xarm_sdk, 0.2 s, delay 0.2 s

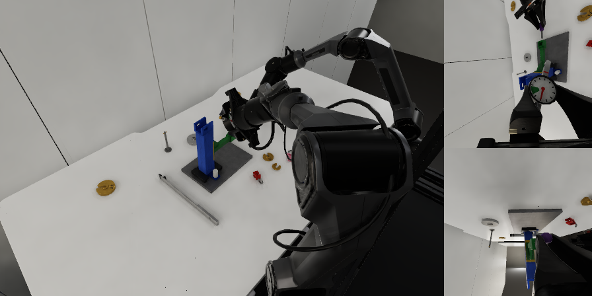R 424 -73 88, -2 71 -71, -100 -3 0, 14. L 336 108 251, 74 -14 -66, -65 8 -75, 48. Camera -30 517 686, 50 -52 -69, -72 -69 0
right.set_servo_cartesian([423.8, -72.8, 87.5, -180.0, 45.1, -88.0])
right.set_gripper_position(122)
left.set_servo_cartesian([335.6, 108.4, 251.4, -131.2, -1.7, -99.1])
left.set_gripper_position(408)

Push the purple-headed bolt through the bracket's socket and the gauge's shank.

right.set_servo_cartesian([423.7, -73.5, 88.4, -180.3, 45.3, -88.0])
right.set_gripper_position(0)
left.set_servo_cartesian([360.9, 75.9, 236.4, -131.5, 12.4, -113.3])
left.set_gripper_position(32)
